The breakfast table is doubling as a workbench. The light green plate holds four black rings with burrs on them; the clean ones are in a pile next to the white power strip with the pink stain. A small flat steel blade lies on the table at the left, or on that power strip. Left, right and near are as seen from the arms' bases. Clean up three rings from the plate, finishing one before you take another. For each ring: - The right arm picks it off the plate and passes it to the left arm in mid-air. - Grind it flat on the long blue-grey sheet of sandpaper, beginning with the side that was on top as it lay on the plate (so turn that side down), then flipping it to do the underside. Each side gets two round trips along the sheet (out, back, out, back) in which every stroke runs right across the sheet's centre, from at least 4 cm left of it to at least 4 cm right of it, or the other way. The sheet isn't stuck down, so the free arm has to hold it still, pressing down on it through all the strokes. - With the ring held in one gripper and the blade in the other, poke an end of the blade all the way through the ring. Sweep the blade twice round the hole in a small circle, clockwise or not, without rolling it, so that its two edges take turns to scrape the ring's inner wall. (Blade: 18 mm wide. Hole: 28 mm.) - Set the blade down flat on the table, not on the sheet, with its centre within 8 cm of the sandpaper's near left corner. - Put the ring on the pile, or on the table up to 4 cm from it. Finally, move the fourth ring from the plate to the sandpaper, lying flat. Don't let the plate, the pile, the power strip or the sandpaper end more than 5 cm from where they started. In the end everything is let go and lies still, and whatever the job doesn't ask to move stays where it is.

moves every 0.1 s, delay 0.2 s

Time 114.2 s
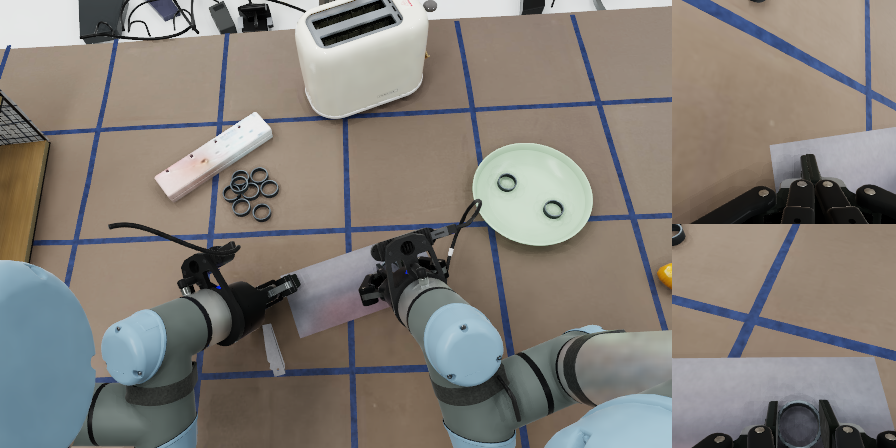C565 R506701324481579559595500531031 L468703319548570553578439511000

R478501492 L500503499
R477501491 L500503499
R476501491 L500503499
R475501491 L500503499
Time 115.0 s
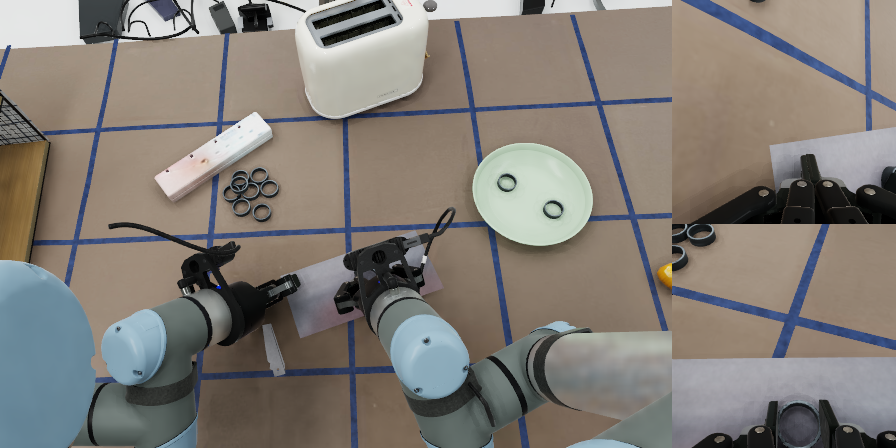C565 R496701321481579559595500531031 L468703319548570553578439511000

R475501491 L500503499
R475501491 L500503499
R475501491 L500503499
R476501492 L500503499
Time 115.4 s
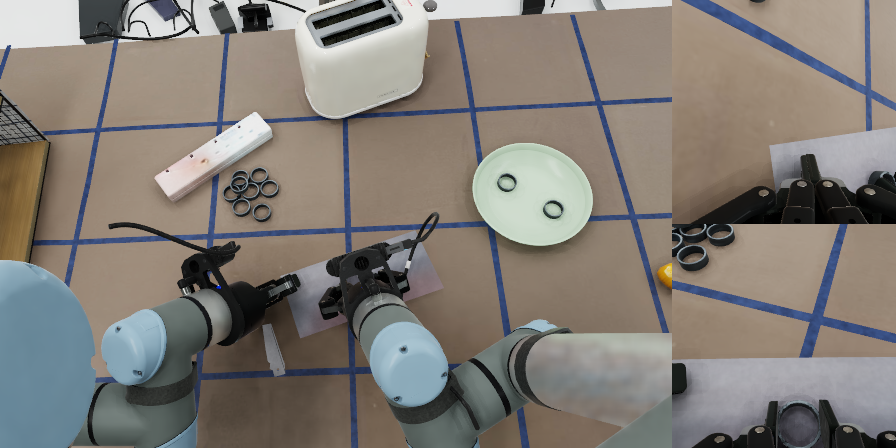C565 R490701319481579559595500531031 L468703319548570553578439511000

R478501492 L499503499
R480501493 L499503499
R483500494 L499503499
R487500495 L500503499
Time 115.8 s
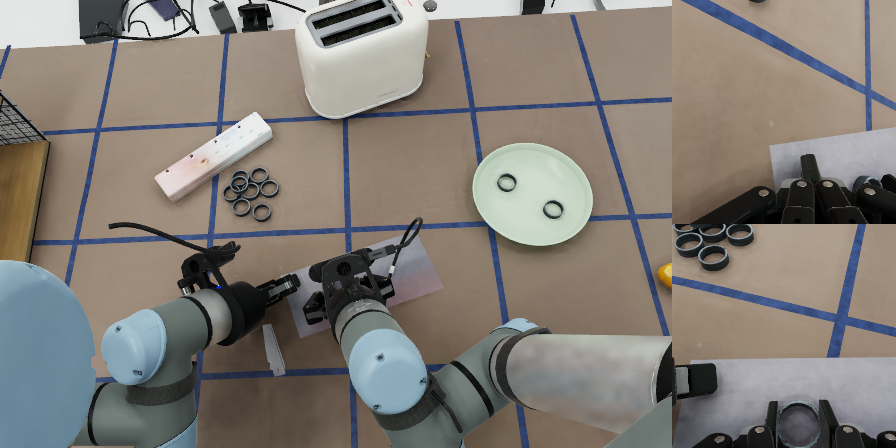C565 R485701317481579559595500531031 L468703319548570553578439511000

R492500497 L500503499
R497500498 L500503499
R503500500 L500503499
R508500502 L499503499
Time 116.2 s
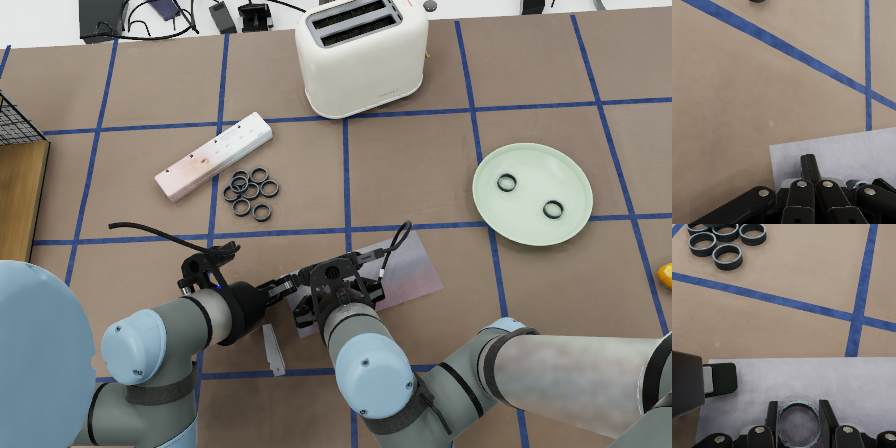C565 R482701316481579559595500531031 L468703319548570553578439511000

R514500504 L499503499
R519500506 L499503499
R522500507 L500503499
R524500508 L500503499
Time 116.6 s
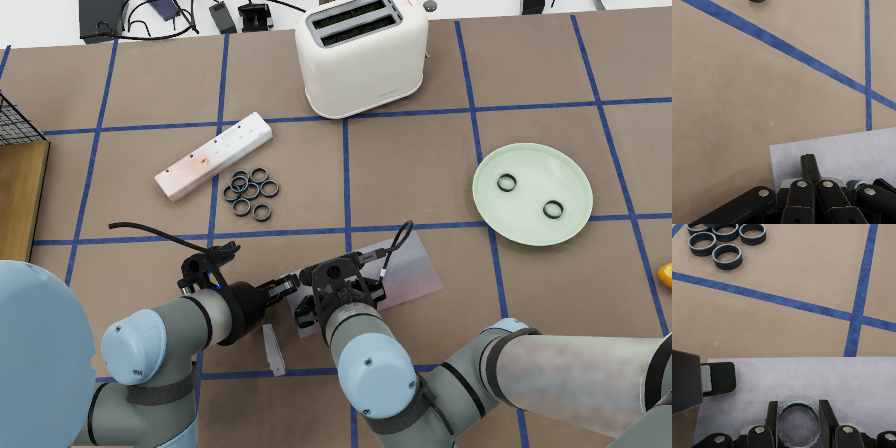C565 R483701316481579559595500531031 L468703319548570553578439511000

R525500508 L500503499
R525500508 L500503499
R525500508 L499503499
R525500508 L499503499
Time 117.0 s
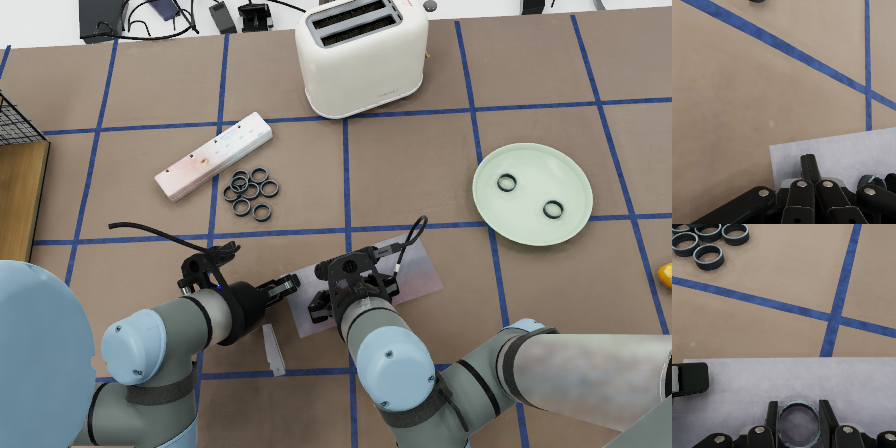C565 R488701318481579559595500531031 L468703319548570553578439511000

R525500508 L499503499
R525500508 L499503499
R526500508 L500503499
R526500508 L500503499
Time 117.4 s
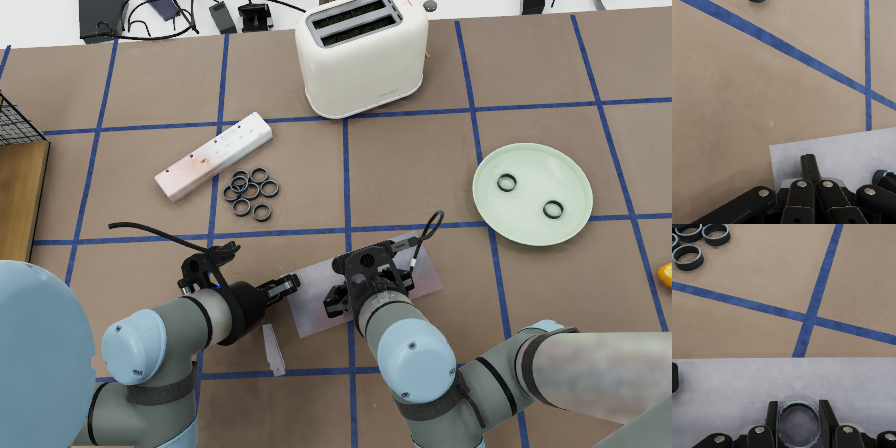C565 R494701320481579559595500531031 L468703319548570553578439511000

R526500508 L500503499
R525500507 L499503499
R523500507 L499503499
R521500506 L499503499
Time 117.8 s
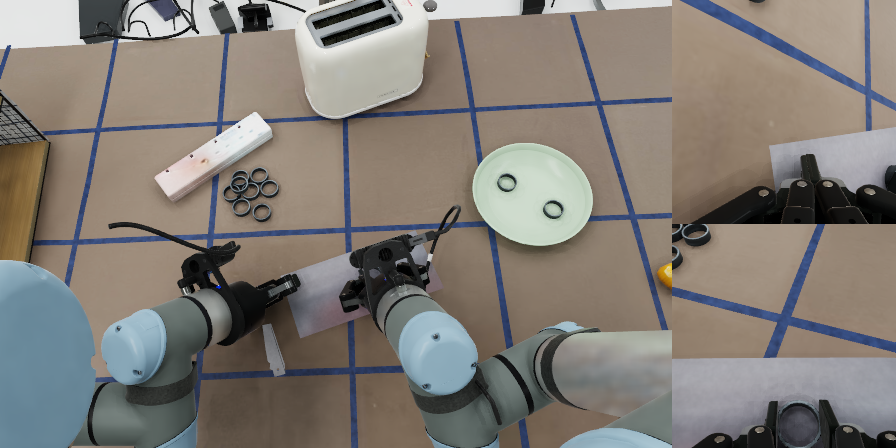C565 R500701322481579559595500531031 L468703319548570553578439511000

R517499505 L499503499
R514499504 L499503499
R508499502 L500503499
R504500501 L500503499
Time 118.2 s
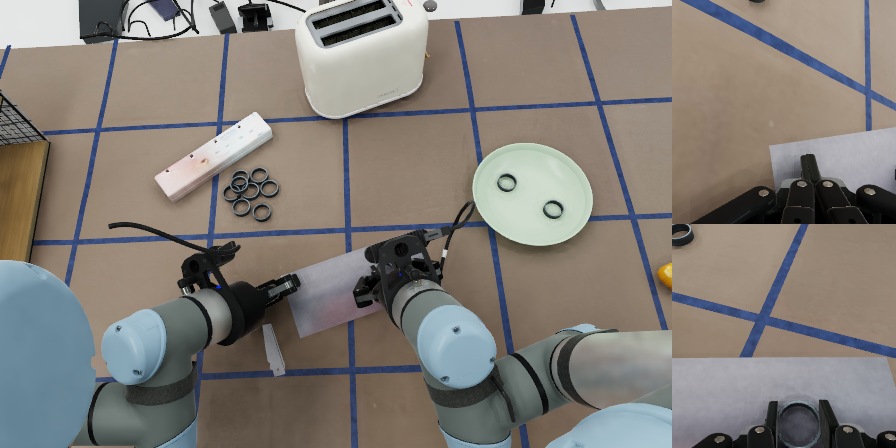C565 R504701323481579559595500531031 L468703319548570553578439511000

R497500499 L499503499
R493500498 L499503499
R487500496 L499503499
R482500494 L499503499
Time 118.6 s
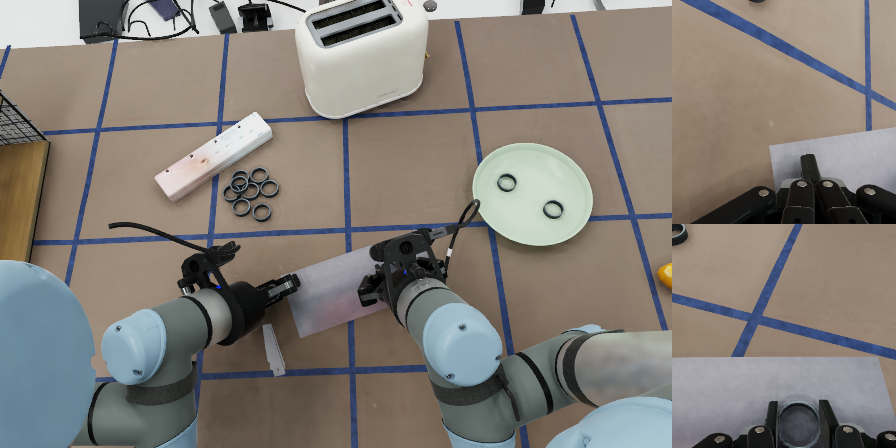C565 R505701323481579558595500531031 L468703319548570553578439511000

R479500493 L500503499
R477500492 L500503499
R476500492 L500503499
R476500492 L499503499
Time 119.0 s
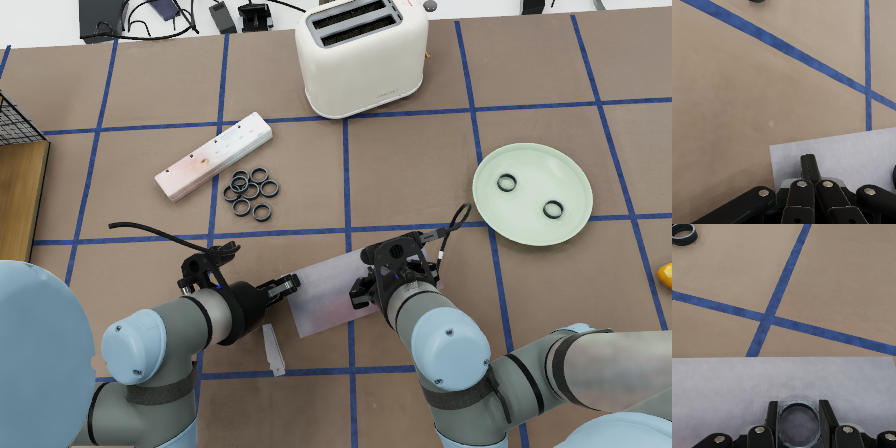C565 R502701322481579559595500531031 L468703319548570553578439511000

R476500492 L499503499
R476501492 L499503499
R476501492 L499503499
R476501492 L500503499
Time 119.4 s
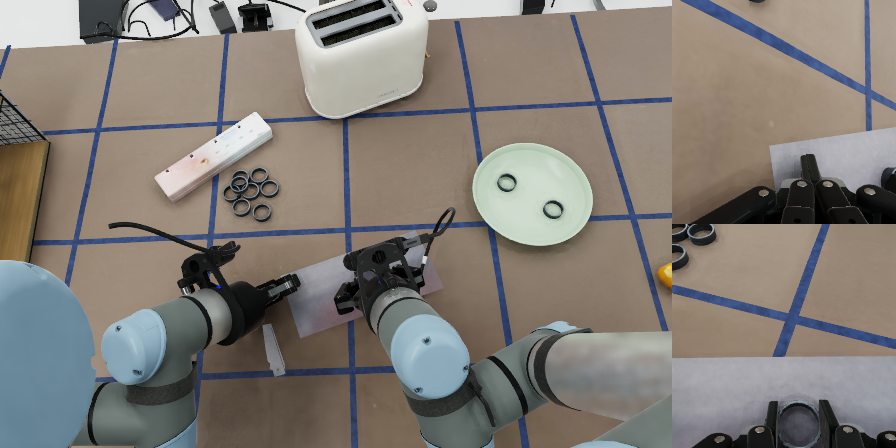C565 R496701321481579559595500531031 L468703319548570553578439511000

R475501492 L500503499
R475501491 L500503499
R475501491 L499503499
R476501491 L499503499
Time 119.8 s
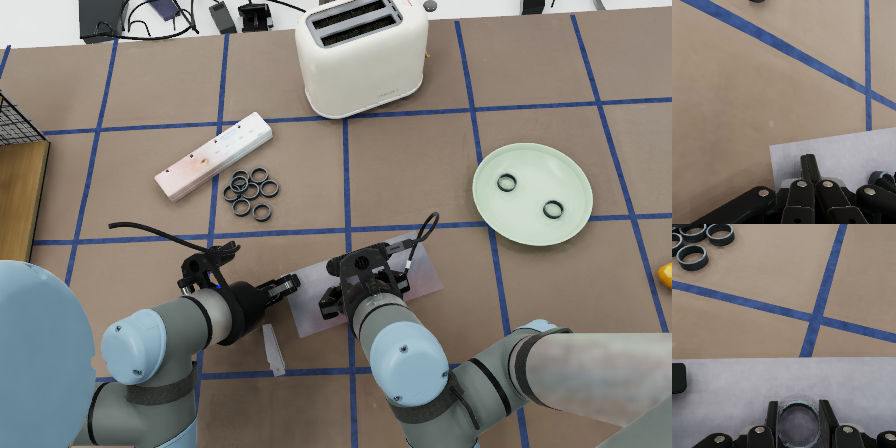C565 R490701319481579559595500531031 L468703319548570553578439511000

R478501492 L499503499
R479501493 L499503499
R483501494 L500503498
R487501495 L500503498
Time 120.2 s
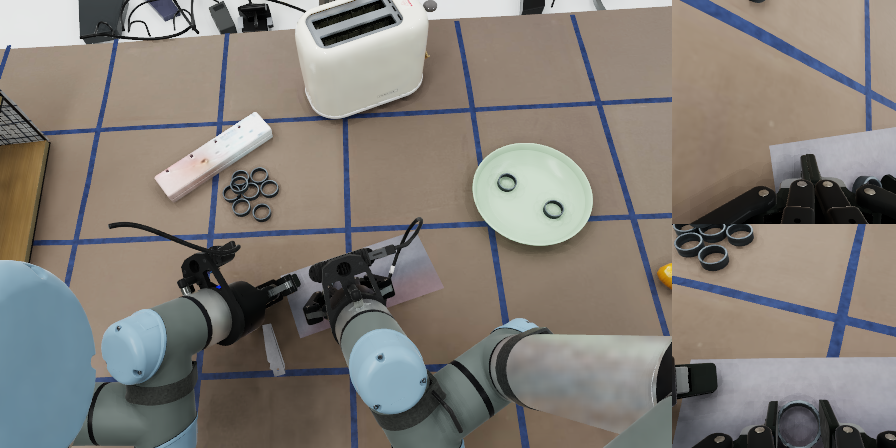C565 R485701317481579559595500531031 L468703319548570553578439511000

R492501496 L500503498
R497500498 L499503499
R503500500 L499503499
R508500502 L499503499
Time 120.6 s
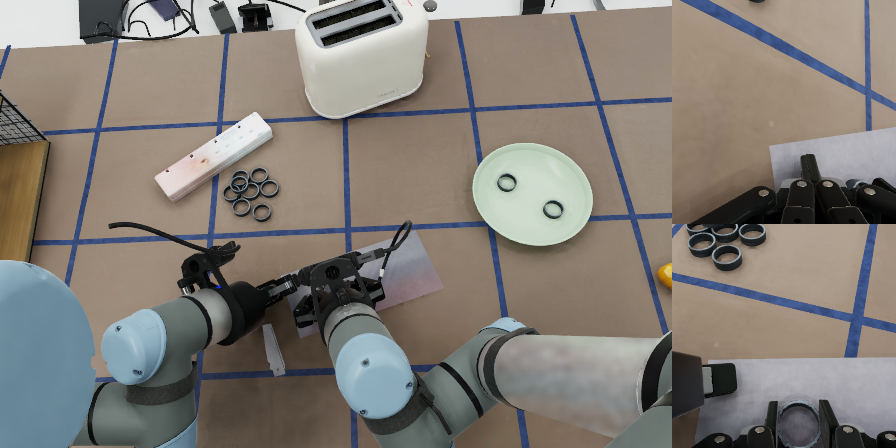C565 R482701316481579559595500531031 L468703319548570553578439511000

R513500504 L499503499
R519500505 L499503498
R522500507 L499503498
R524500507 L500503498
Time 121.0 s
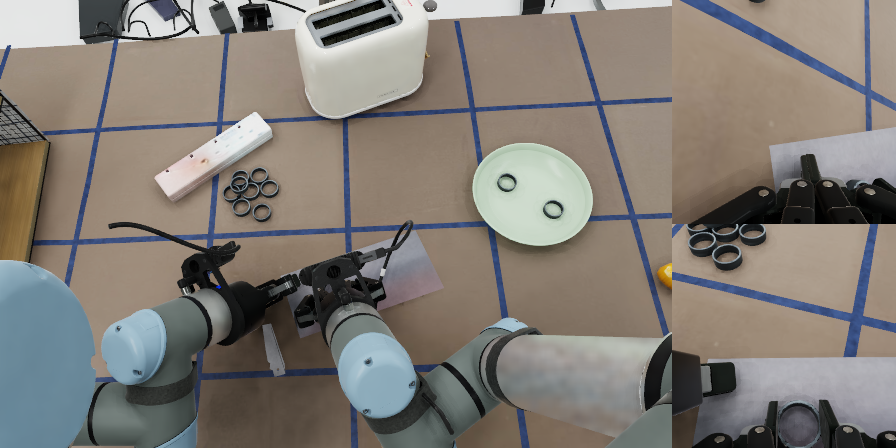C565 R483701316481579559595500531031 L468703319548570553578439511000

R525500508 L500503499
R526500508 L500503499
R525500508 L499503499
R525500508 L499503499
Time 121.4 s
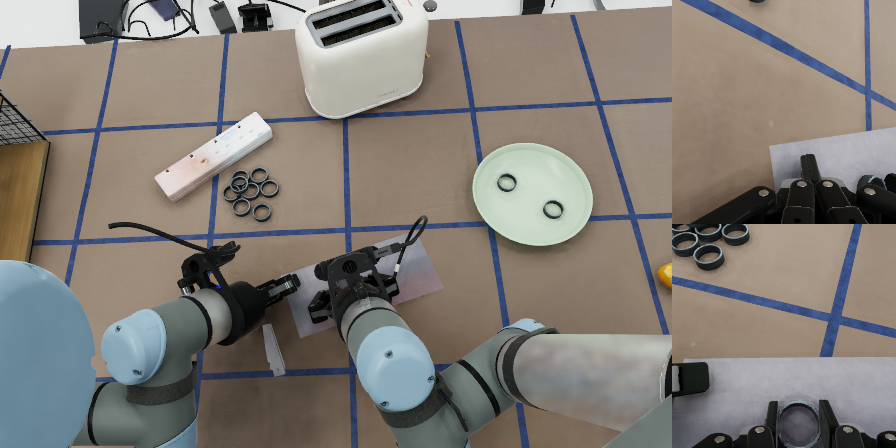C565 R488701318481579559595500531031 L468703319548570553578439511000

R525500508 L499503499
R525500508 L499503499
R525500508 L499503498
R525500507 L499503498
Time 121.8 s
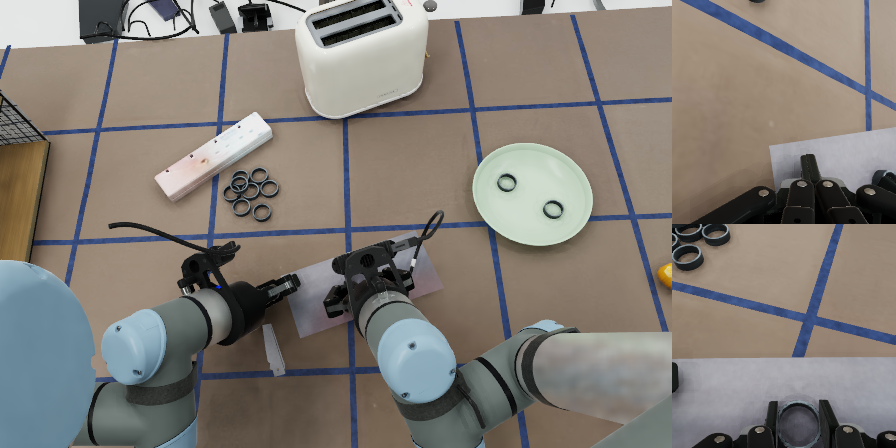C565 R494701320481579559595500531031 L468703319548570553578439511000

R524499507 L500503498
R522499507 L500503499
R520499506 L500503499
R518499506 L499503499
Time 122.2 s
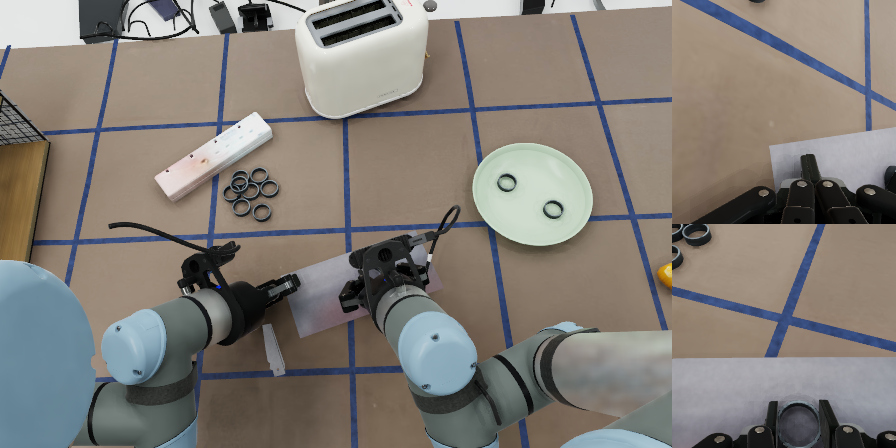C565 R499701322481579559595500531031 L468703319548570553578439511000

R516499505 L499503499
R513499504 L499503499
R511499503 L499503498
R509499503 L500503498
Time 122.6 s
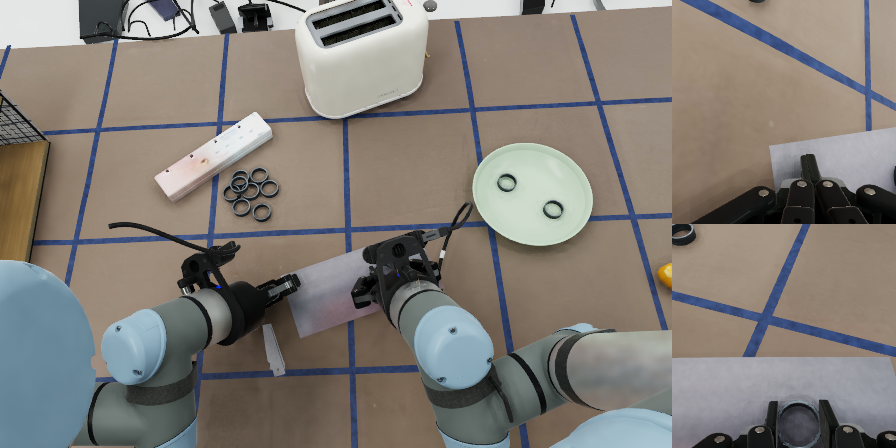C565 R504701323481579558595500531031 L468703319548570553578439511000

R507499502 L500503498
R505499502 L499503499
R503493501 L499503499
R502487501 L499503499
